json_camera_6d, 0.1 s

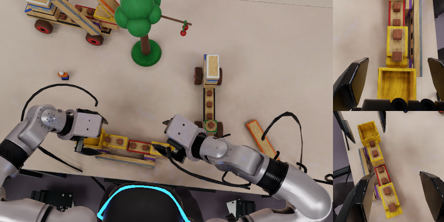R -13 56 773, -76 -19 63, 45 -85 29, 52. L -162 65 832, 60 31 74, -16 95 -26, 73. Camera 917, 0 -27 -96
{"right": {"position": [-0.013, 0.056, 0.773], "rotation": [-0.475, -0.498, -0.725, 0.448, -0.846, 0.288], "gripper": 0.052}, "left": {"position": [-0.162, 0.065, 0.832], "rotation": [0.785, -0.039, -0.618, -0.161, 0.951, -0.263], "gripper": 0.073}}

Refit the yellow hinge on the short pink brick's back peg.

{"right": {"position": [-0.046, 0.058, 0.785], "rotation": [-0.502, -0.418, -0.757, 0.323, -0.903, 0.284], "gripper": 0.053}, "left": {"position": [-0.194, 0.063, 0.841], "rotation": [0.717, -0.062, -0.694, -0.168, 0.951, -0.258], "gripper": 0.074}}
